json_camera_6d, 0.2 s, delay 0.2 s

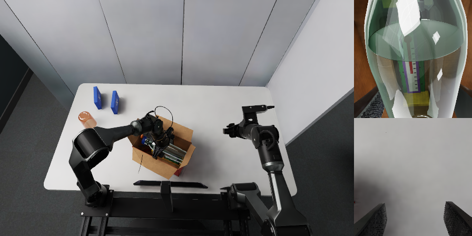R 255 41 809, -2 -4 100, 100 -5 2, 59. L -47 153 953, 23 59 78, 44 -77 45, 66. Camera 978, 0 -51 -86
{"right": {"position": [0.255, 0.041, 0.809], "rotation": [-0.048, -0.998, -0.045, 0.999, -0.049, 0.019], "gripper": 0.059}, "left": {"position": [-0.047, 0.153, 0.953], "rotation": [-0.868, -0.243, 0.433, 0.442, -0.774, 0.454], "gripper": 0.066}}

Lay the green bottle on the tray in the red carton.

{"right": {"position": [0.255, 0.041, 0.809], "rotation": [-0.049, -0.998, -0.044, 0.999, -0.049, 0.019], "gripper": 0.060}, "left": {"position": [-0.045, 0.154, 0.963], "rotation": [-0.861, -0.245, 0.445, 0.446, -0.783, 0.432], "gripper": 0.025}}
